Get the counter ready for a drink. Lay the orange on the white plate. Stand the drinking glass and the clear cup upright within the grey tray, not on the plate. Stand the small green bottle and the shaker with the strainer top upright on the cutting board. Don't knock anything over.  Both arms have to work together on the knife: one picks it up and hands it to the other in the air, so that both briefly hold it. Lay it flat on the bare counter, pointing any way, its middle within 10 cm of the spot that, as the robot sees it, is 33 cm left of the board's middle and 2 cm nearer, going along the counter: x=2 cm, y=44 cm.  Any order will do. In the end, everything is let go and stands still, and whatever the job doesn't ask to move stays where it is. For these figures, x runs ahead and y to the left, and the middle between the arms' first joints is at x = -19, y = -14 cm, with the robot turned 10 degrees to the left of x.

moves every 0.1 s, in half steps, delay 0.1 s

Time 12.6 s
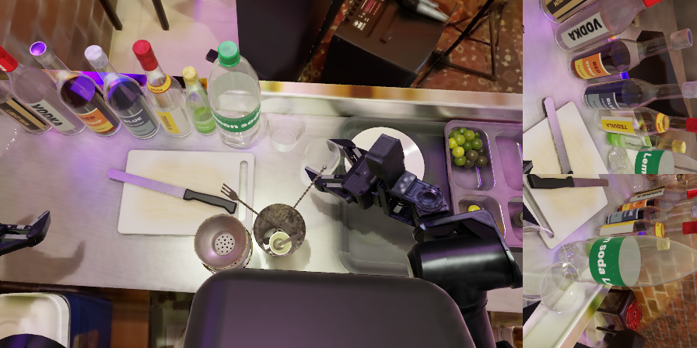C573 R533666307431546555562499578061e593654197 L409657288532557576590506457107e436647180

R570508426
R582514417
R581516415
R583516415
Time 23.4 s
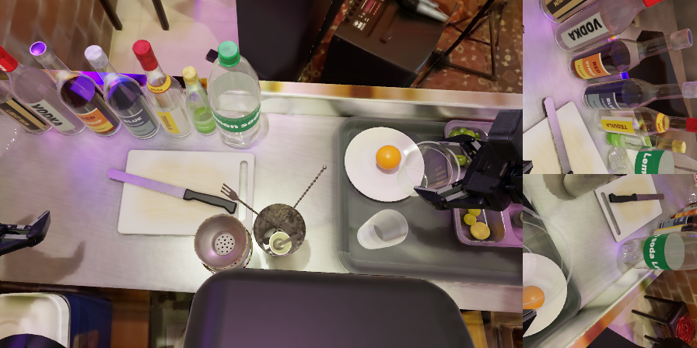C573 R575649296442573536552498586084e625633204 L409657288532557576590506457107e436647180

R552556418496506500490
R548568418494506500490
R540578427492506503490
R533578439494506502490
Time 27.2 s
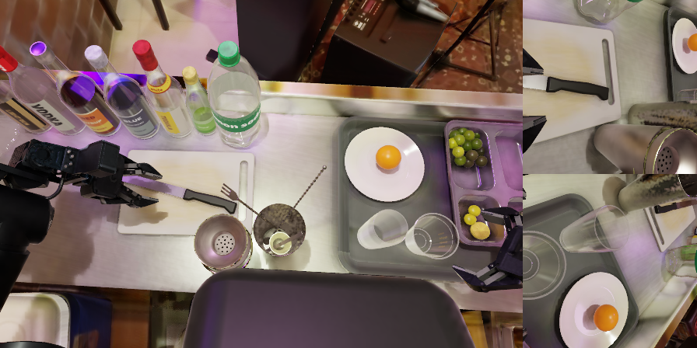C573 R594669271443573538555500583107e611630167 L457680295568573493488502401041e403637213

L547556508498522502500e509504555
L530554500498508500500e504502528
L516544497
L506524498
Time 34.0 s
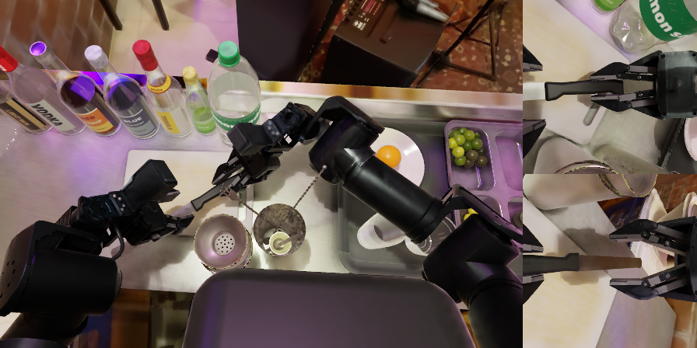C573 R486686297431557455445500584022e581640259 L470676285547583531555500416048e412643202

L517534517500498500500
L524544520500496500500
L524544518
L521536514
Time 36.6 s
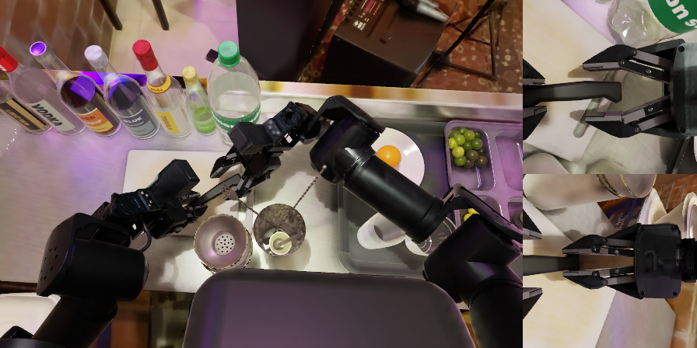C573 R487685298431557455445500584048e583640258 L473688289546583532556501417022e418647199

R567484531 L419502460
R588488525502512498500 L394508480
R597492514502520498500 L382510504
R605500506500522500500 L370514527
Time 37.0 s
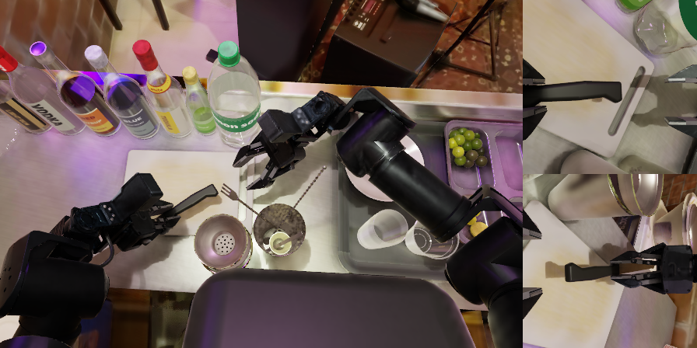C573 R500682302429557459450500587048e591638257 L459688285548582531554500416022e415641190

R604504502500522500500 L367514537
R584504501500518498500 L365512541
R562502499498512498500 L365510545
R530500500 L367508547
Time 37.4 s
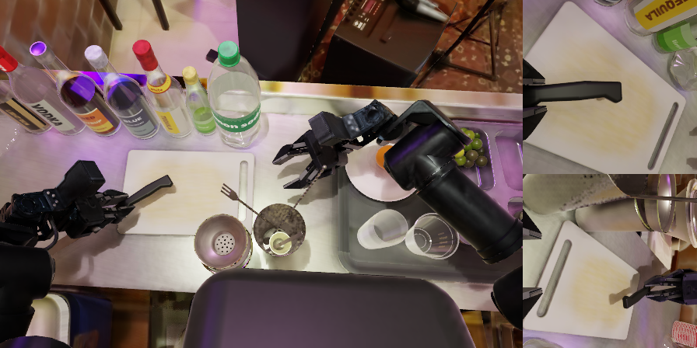C573 R518682303424557469462500593048e605638249 L434691291547583531555500416022e410638191

R512502501 L367508547
L367508547
L369508545
L385514539
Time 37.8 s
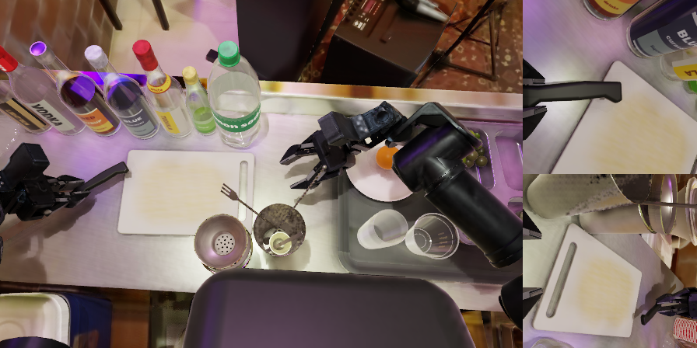C573 R520682303424557470464500593048e607637247 L406694300547583531555500416022e403635201

L399520536
L444532523
L479538510
L500530502
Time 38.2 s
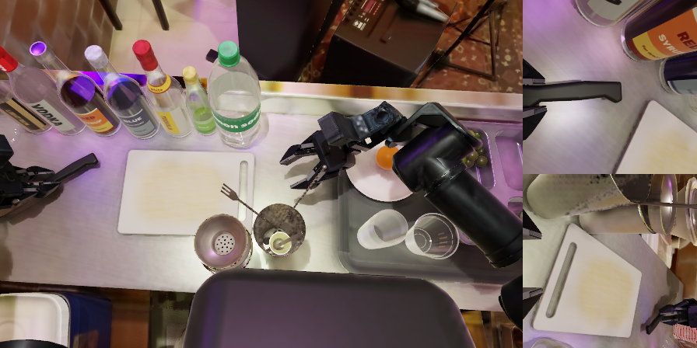C573 R520682303424557470464500593048e607637247 L393699305546583532556501417022e400634210

L500518502
L500506504500500500527
L500502502500500500527
L500502500498500500524
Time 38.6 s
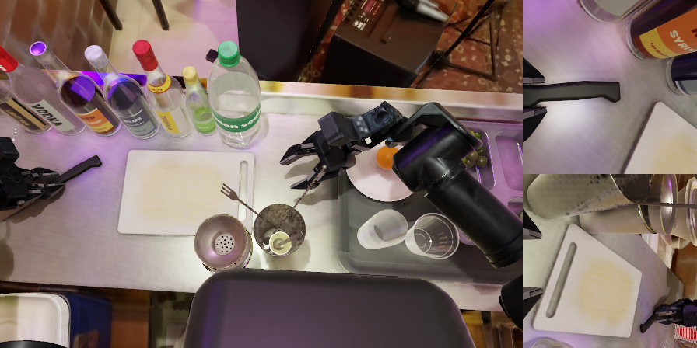C573 R520682303424557470464500593048e607637247 L393701305546583532556501417032e401635211

L500500500500498500507
hold
hold
hold
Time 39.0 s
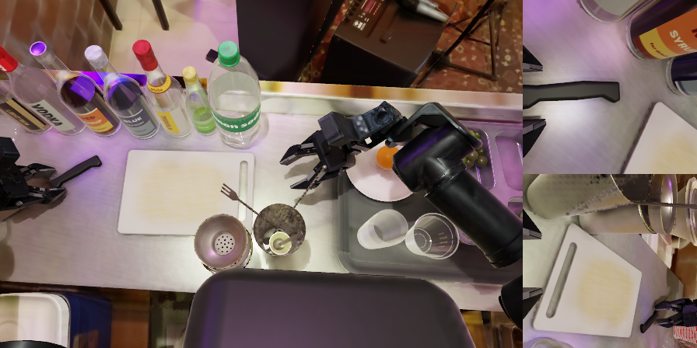C573 R520682303424557470464500593048e607637247 L393702305546583532556501417048e401635210

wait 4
L498478498
L496456496
L498422498500502500500
L500398498498504502500
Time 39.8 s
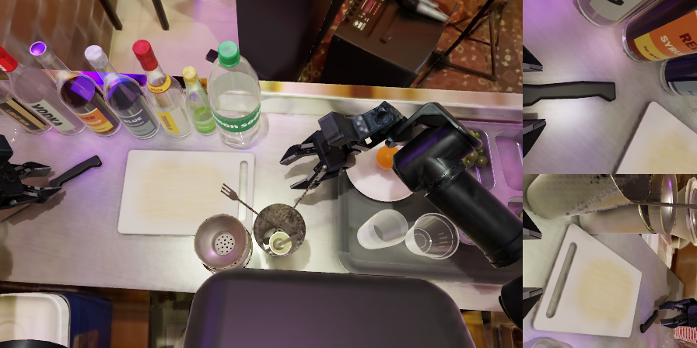C573 R520682303424557470464500593048e607637247 L393696304546583532557500418048e400633209

L522386504499510508500
L545388506499514512500
L565390509499516514500
L571392512497518516500
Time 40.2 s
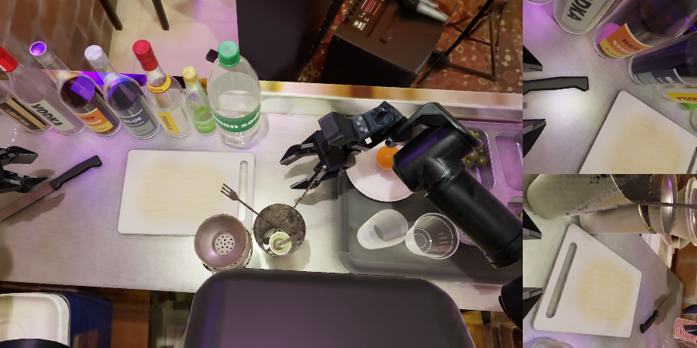C573 R520682303424557470464500593048e607637247 L400672305543586526551501414048e394626209

L575390514497520516500
L577390514499520516500
L577390514499520516500
L578390516497520516500e457398570
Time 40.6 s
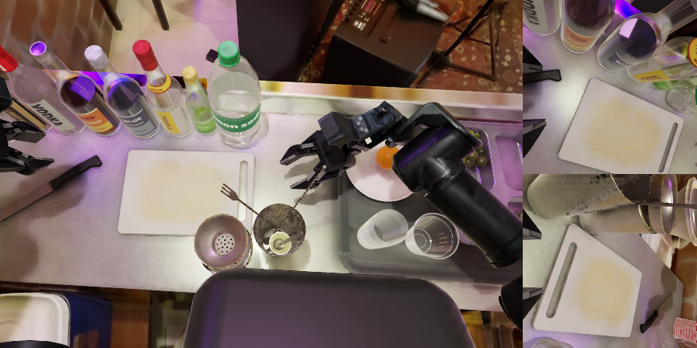C573 R520682303424557470464500593048e607637247 L413653306537591520541503409048e389617215

L580402518497520516500e460376579
L580414516498522520500
L565446513497522518500
L547464512499514516500
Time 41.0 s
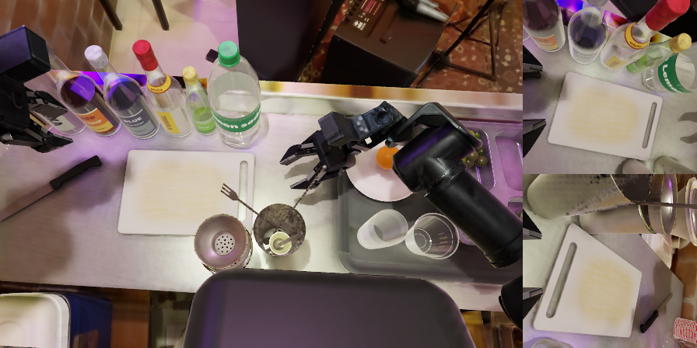C573 R520682303424557470464500593048e607637247 L433635309529595511525504403048e384588231

L555470514497512518500
L588486517494520527500
L614510515492528529500
L618532515490530527500
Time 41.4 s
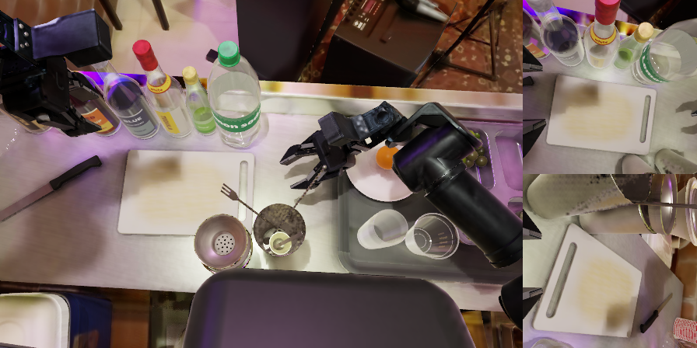C573 R520682303424557470464500593048e607637247 L445631312519598508516505401048e392557244

L620536518490530525500
L603536532492524521500
L584530547495520516500
L552520568497512508500
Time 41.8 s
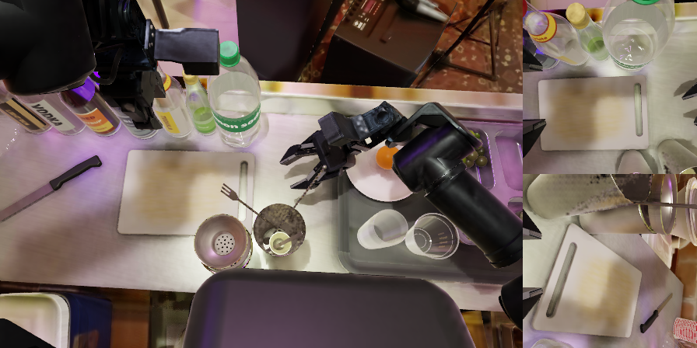C573 R520682303424557470464500593048e607637247 L466637317503600501497501400048e414545266

L531514582498506504500
L511516589
L509522586
L505530560
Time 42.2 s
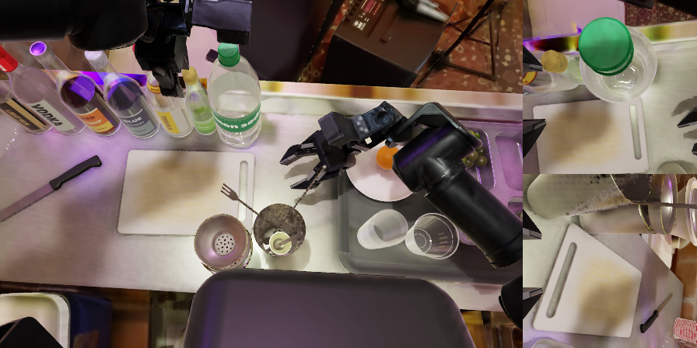C573 R520682303424557470464500593048e607637247 L472640334500600500492501400048e426547276

L503536532
L501524512
L500510504
hold
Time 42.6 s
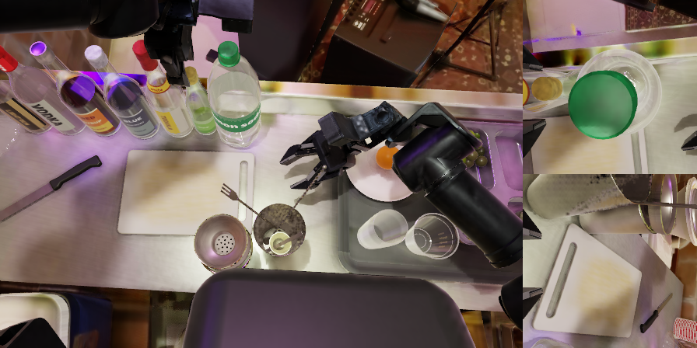C573 R520682303424557470464500593048e607637247 L473645340500600500493500400048e430552280

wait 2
L502508506
L505518510
L505530508
L504536504
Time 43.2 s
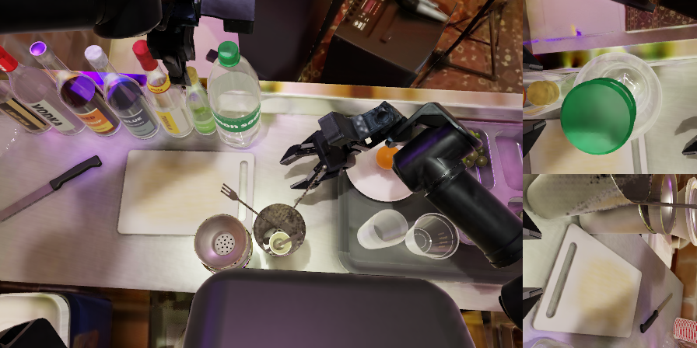C573 R520682303424557470464500593048e607637247 L473647341500600500493500400048e431553281

L502530502
L502520502
L502508502500500500460
L502502500500500500460
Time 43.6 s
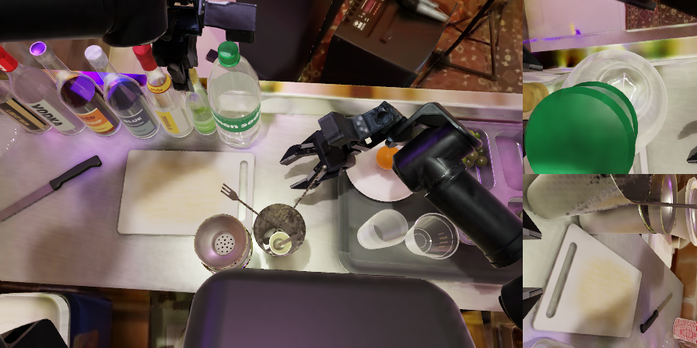C573 R520682303424557470464500593048e607637247 L473652341500600500493500400037e432556283

L502498502500500500464
L502498502500500500476
L502498502500500500476
L502498500500500500476
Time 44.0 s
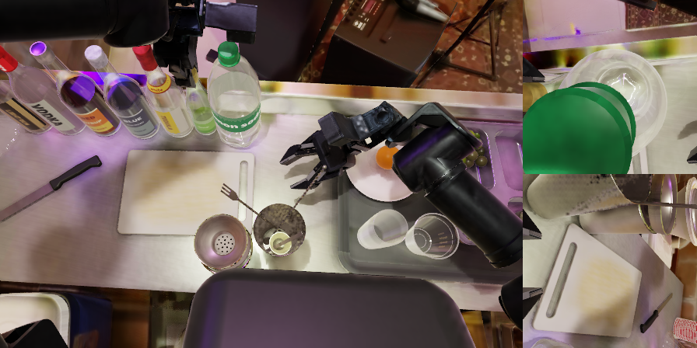C573 R520682303424557470464500593048e607637247 L474652341500600500493500400025e432556283

L502478500
L500456500
L502460504
L500480506
L498494502
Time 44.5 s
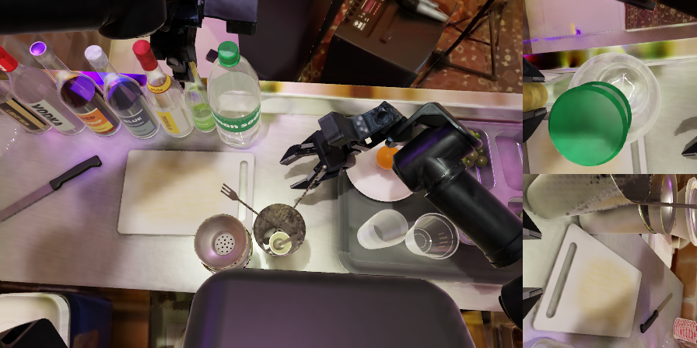C573 R520682303424557470464500593048e607637247 L474647341500600499493499400025e432554282

L498496502
L498496502
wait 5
L499500492
L497500484
L495500468
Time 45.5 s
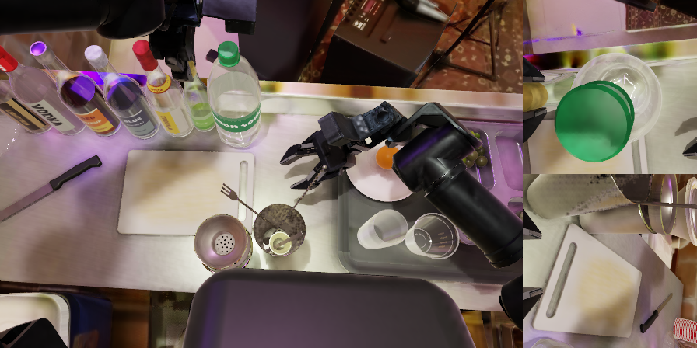C573 R520682303424557470464500593048e607637247 L473647341500600500493500400025e431553281

L495500460
L496500452
L496498448
L497498442
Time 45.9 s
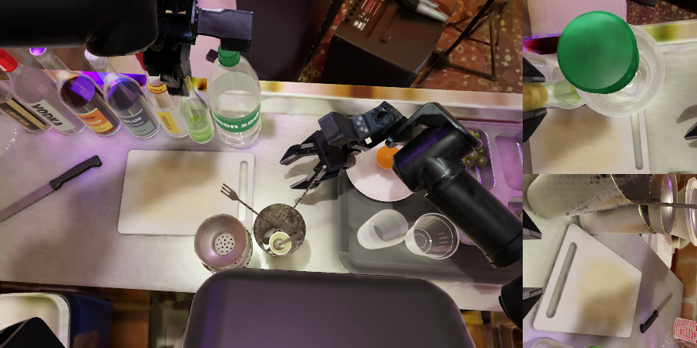C573 R520682303424557470464500593048e607637247 L472647333499600500493500400025e427552279

L499498440
L499498438
L499498438
L499498440
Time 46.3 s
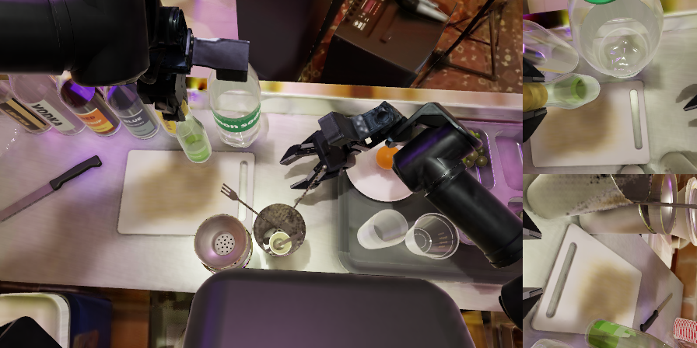C573 R520682303424557470464500593048e607637247 L471647321499600500494500400025e421550275

L499500442
L499508466
L501514486
L502516496
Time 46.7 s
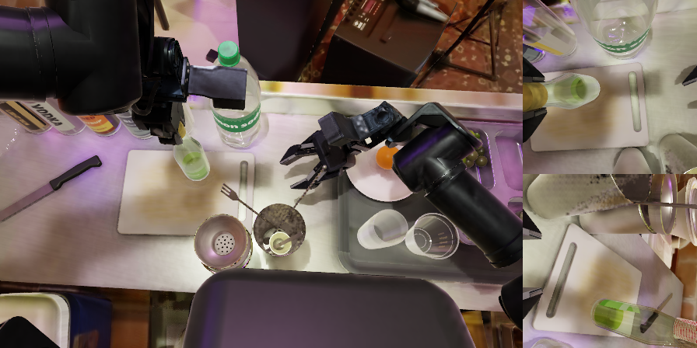C573 R520682303424557470464500593048e607637247 L470648312500600500493500400025e418549272

L502516494
L502510496500500500526
L502506496500500500526
L502504496498500500523
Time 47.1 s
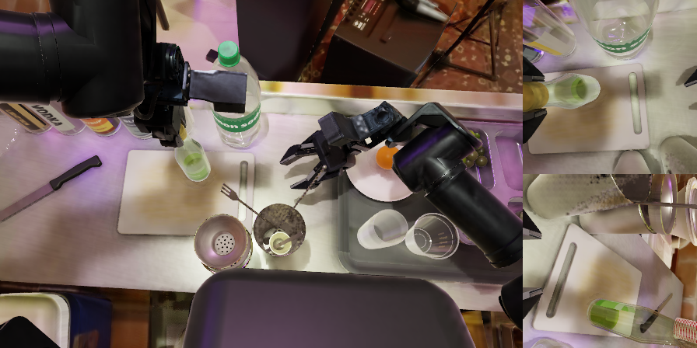C573 R520682303424557470464500593048e607637247 L470649312500600501493501400035e418550273

L500504494498500500507
L500504496
L500504496
L500504496
hold
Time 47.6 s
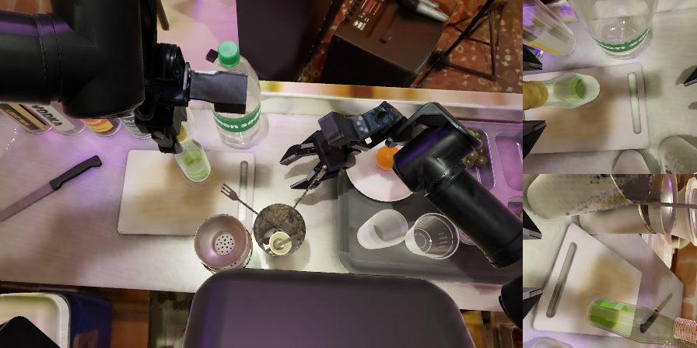C573 R520682303424557470464500593048e607637247 L471650312500600500493500400050e418551273

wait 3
L484492501
L468484503
L450476500500500494540
L439472493499502488540
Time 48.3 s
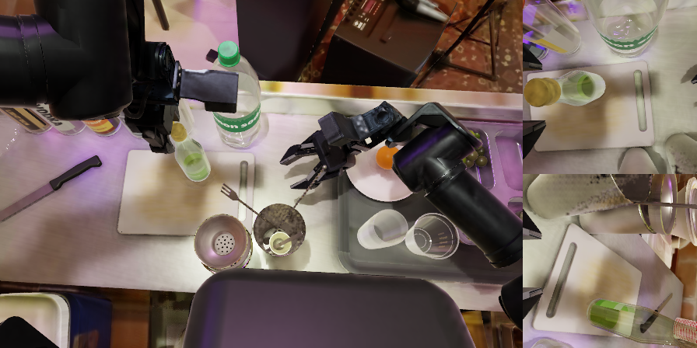C573 R520682303424557470464500593048e607637247 L465648311501600499492499400060e411552267

L449488470496502472540
L468502450492504456525
L479514438490506449513
L485518437490506447505
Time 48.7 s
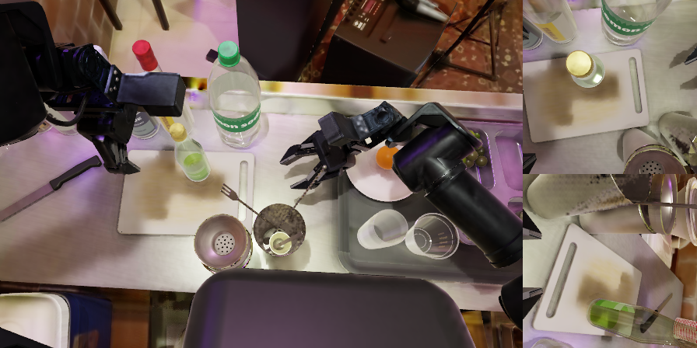C573 R520682303424557470464500593048e607637247 L457647303526596494488497401104e393565249

L493526436489506445500
L501530440489506445500
L514540445489504445500
L518550450489504445500
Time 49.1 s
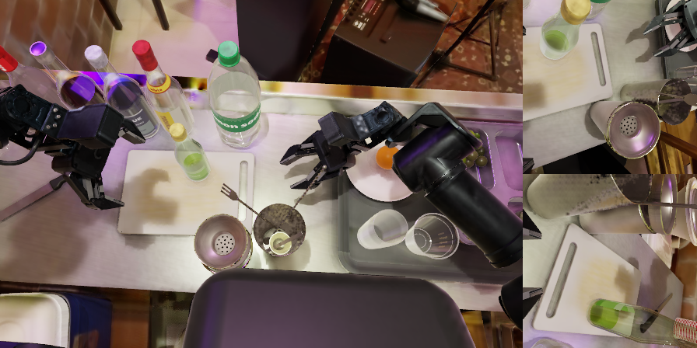C573 R520682303424557470464500593048e607637247 L457652292556582486481496402104e382590230

L526564448488506447500e507554465
L532576449486506447500e510542495
L538586451484508449500
L547590458486506449500
